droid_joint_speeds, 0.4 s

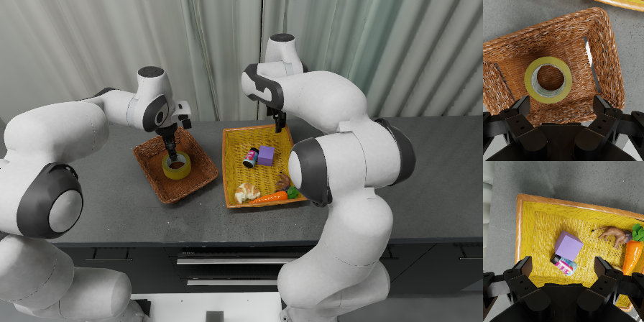R joints 2 6 6 -110 -1 116 39, 579 -224 205, 0 0 -100, -97 -24 0, 85. L joints -5 -4 -13 -127 1 124 10, 495 143 170, 2 2 -100, -96 -27 -2, 85. Camera -218 -88 982, 62 -1 -78, -4 -100 -1

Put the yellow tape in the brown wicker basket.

[0.00, 0.00, 0.00, 0.00, 0.00, 0.00, 0.00, 0.00, 0.01, 0.00, -0.01, 0.00, 0.00, -0.01, 0.00, 0.00]
